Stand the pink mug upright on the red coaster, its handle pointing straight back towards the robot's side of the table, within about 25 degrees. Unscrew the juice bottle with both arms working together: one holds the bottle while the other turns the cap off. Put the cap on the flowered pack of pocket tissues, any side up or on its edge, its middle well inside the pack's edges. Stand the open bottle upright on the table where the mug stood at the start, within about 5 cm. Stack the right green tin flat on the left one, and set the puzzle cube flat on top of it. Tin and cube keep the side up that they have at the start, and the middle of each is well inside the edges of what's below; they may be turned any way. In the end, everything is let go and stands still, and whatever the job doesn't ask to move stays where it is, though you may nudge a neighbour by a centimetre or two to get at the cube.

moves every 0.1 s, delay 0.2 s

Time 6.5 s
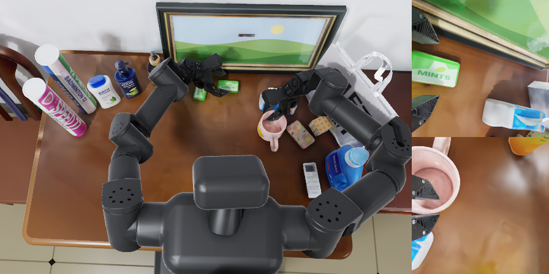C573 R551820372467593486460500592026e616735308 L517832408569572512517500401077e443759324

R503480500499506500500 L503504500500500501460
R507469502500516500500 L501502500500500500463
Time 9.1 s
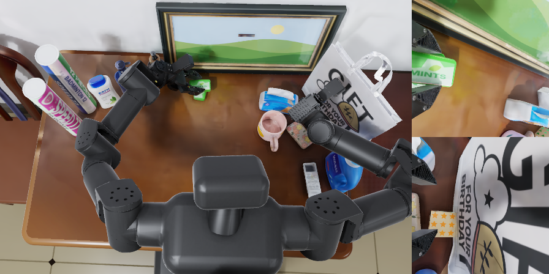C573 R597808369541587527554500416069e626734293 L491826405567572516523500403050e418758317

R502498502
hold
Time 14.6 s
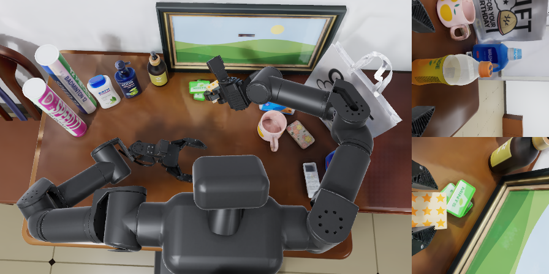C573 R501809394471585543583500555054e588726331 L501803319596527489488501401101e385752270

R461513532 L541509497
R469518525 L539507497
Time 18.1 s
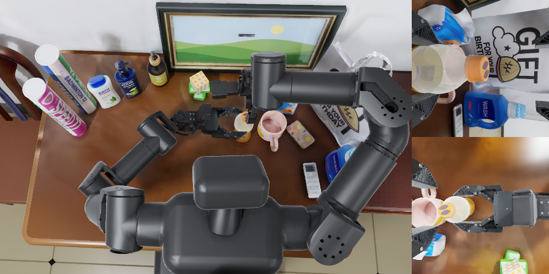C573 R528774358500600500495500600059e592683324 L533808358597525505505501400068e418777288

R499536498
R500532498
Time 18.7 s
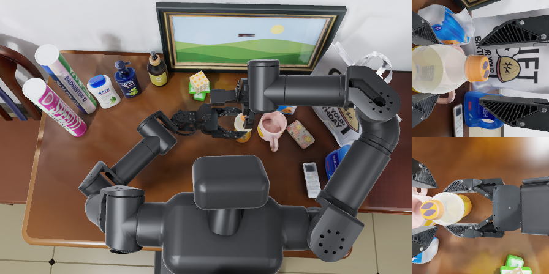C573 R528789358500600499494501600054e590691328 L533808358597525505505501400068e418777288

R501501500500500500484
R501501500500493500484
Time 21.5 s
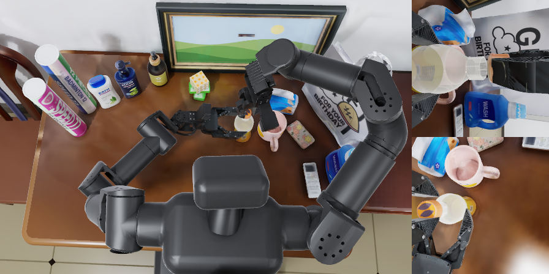C573 R529783358500600500405500470033e594687325 L533809359596526505506500400070e418777288

R543513500500496499490 L502496500501500499512
R554522499499496499490 L490495499
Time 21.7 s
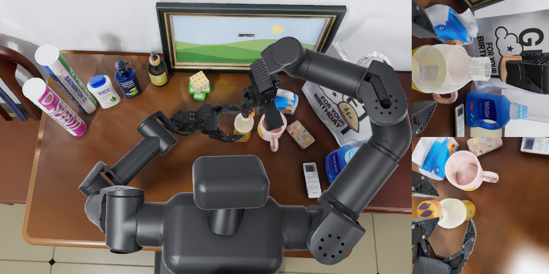C573 R533781358500600500405500469033e596687323 L533810358596527505506499400095e418777288

R558525498499495500490 L477496498
R561526499499495500490e535530482 L461496499
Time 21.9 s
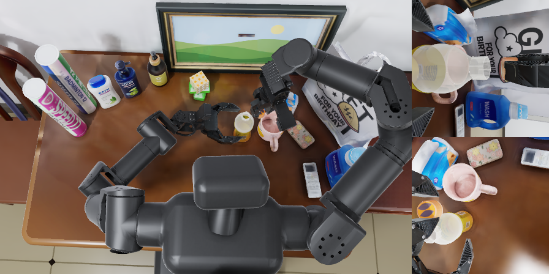C573 R542784358501600501406501465033e602689321 L532809358596526505506500400103e417777288

R559525499499496501490e531531482 L454494498
R555530499499496502490 L444491498
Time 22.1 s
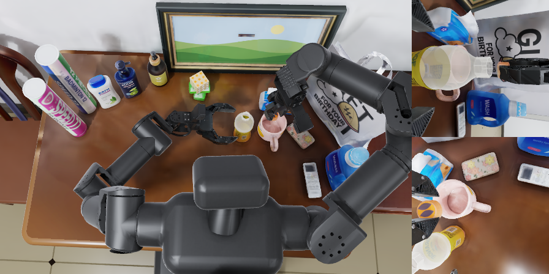C573 R555789358502600501408502461033e608693317 L527808358596526505505500400103e413776286

R553533499499496501490 L440489497
R542545498499497500490 L450490498
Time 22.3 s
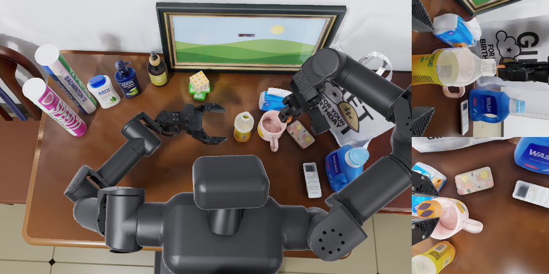C573 R567794358501600501410501457033e614699313 L517807357597526505505499400102e407773284

R532554498499498500490 L463492498
R520560495 L483495499
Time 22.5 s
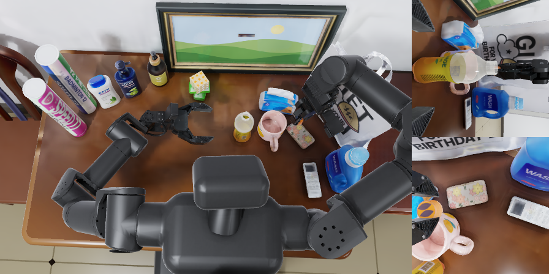C573 R578802358501600501411501454033e618704311 L505805357596526505506500400102e401769281

R514561496 L494498501
R508550495498499500490
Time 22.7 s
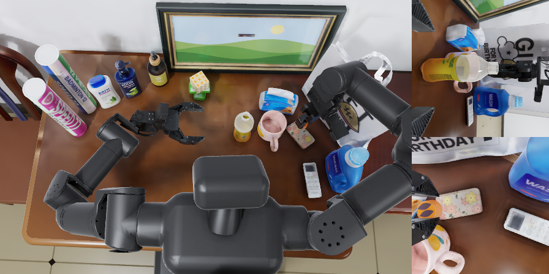C573 R584813359501600501412501453033e619710310 L499804356596526505506500400102e397766279

R506539494
R502523497
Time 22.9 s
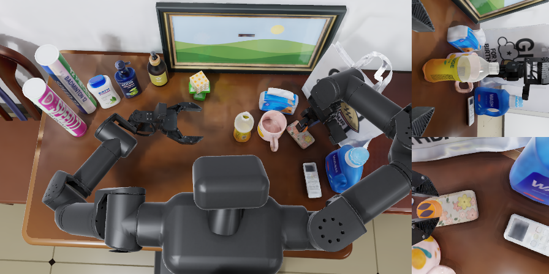C573 R586824359500600501412501453033e619714310 L498804356596526505506500400102e397766279

R501513496
R500506499500500500525e501507498
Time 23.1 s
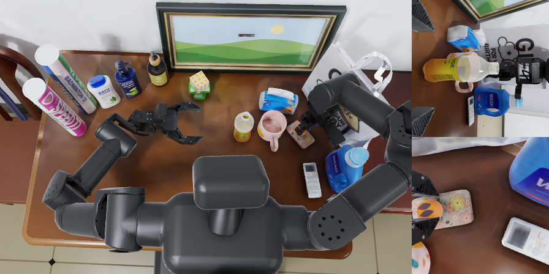C573 R587830358501600500412501452033e618717311 L498804356596526505506500400102e397766279

R501504499500500500525e501506498
R500502499500500500520
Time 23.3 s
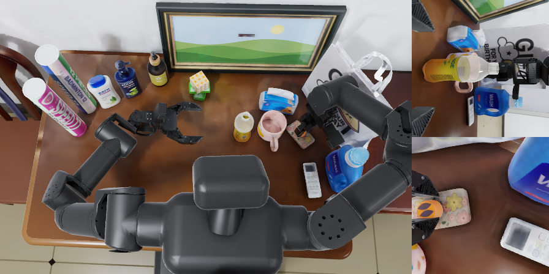C573 R587832358501600500412501452034e617718311 L498804356596526506506500400102e397766279

R501501499500500500508
R500488499
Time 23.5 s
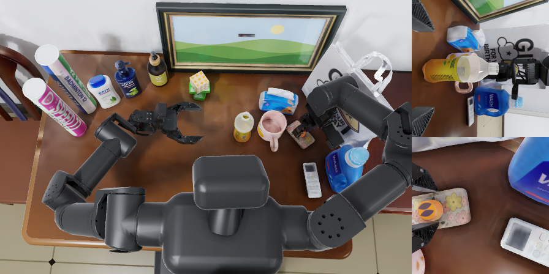C573 R587832358501600500412500452052e618719311 L498804357596526506506500400102e397766279

R500475498
R496456497
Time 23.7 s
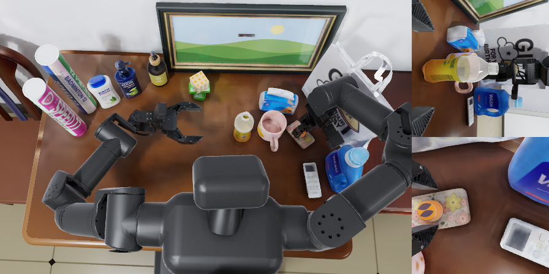C573 R587832357501600500412501452055e618719311 L498804357596526506506500400102e397766279

R494444493
R493449493
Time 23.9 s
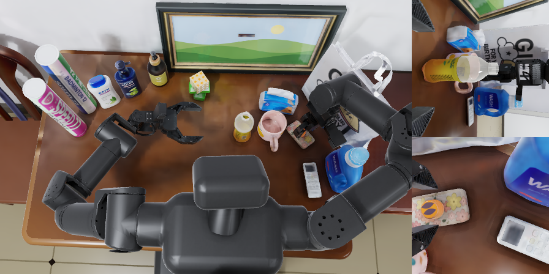C573 R587826356501600499412500453056e619716309 L498804357596526506506500400102e397766279

R494460494
R497480496
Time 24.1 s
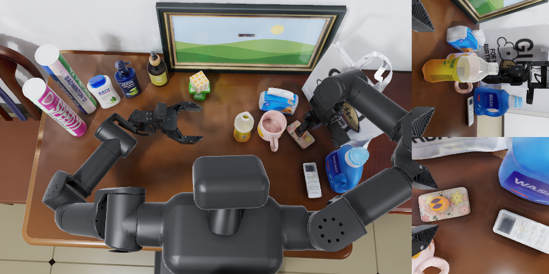C573 R585815354501600499412500453056e621712307 L498804357596526506506500400102e397766279

R499493500
hold
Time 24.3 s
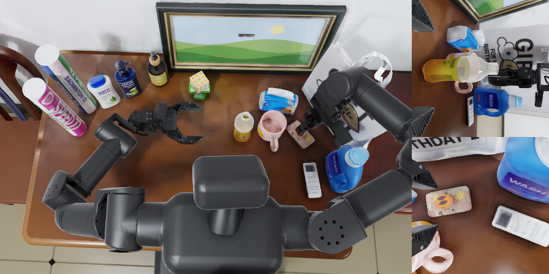C573 R584808353500600500412500453056e622710305 L498804357596526506506500400102e397766279

hold
hold
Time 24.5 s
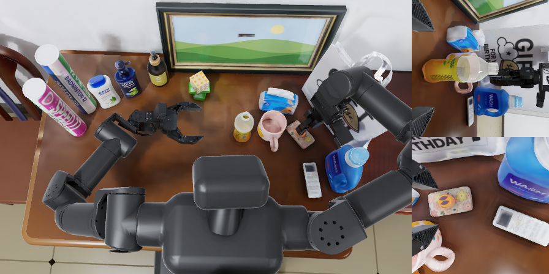C573 R584807353500600500412500452056e623709305 L498804357596526506506500400102e397766279

hold
hold
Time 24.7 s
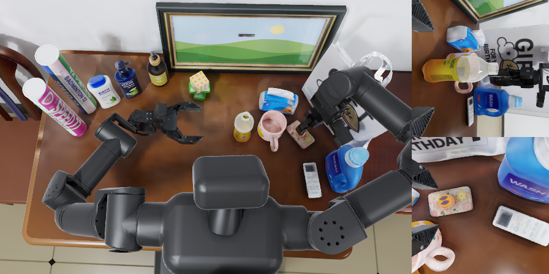C573 R584807353500600500412500452056e623709305 L498804357596526506506500400102e397766279

hold
hold
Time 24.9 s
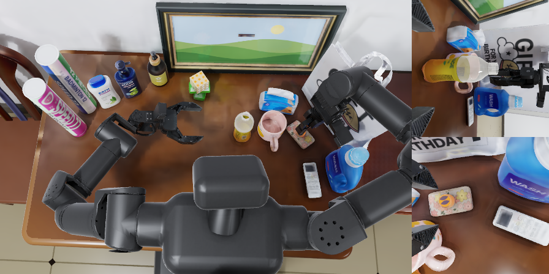C573 R584807353500600500412500452056e623709305 L498804357596526506506500400102e397766279

hold
hold
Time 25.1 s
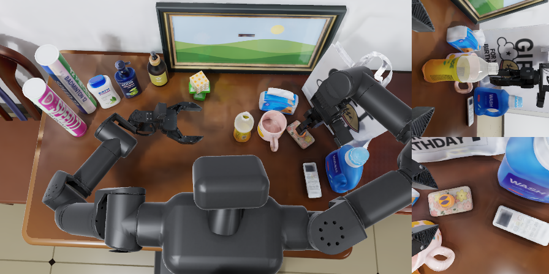C573 R584807353500600500412500452056e623709305 L498804357596526506506500400102e397766279

hold
hold
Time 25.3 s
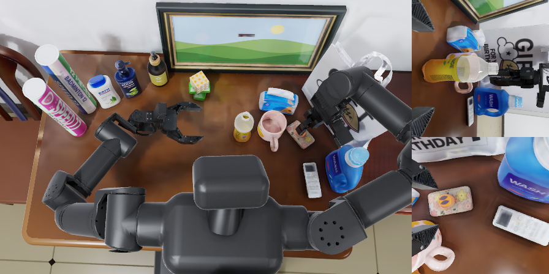C573 R584807353500600500412500452056e623709305 L498804357596526506506500400102e397766279

hold
hold
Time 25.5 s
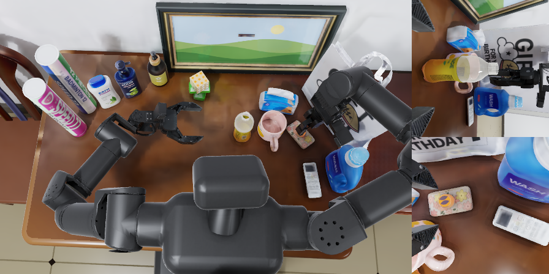C573 R584807353500600500412500452056e623709305 L498804357596526506506500400102e397766279

done
